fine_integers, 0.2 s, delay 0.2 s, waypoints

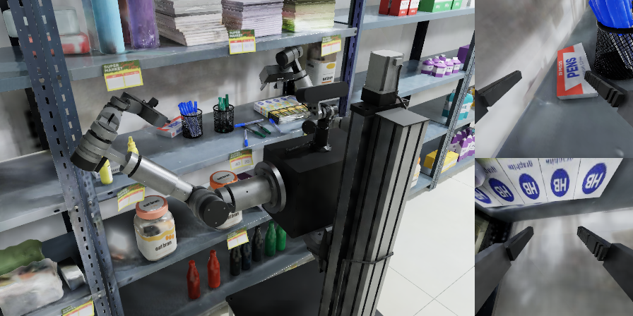R 726 -219 99, 72 -6 -69, 8 100 0, 64. L 664 326 88, 67 -56 -49, -74 -54 -39, 92. Base. Camera -655 661 638, 77 -40 -49, -46 -89 0
72619,-21921,9896,899,23357,-447,6397,66364,32555,8835,21831,-14380,15222,9167,0,0,0

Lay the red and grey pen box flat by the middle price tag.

72626,-21901,9862,869,23292,-466,6428,65812,31786,7078,22563,-13742,11832,9200,-5,-1,-1
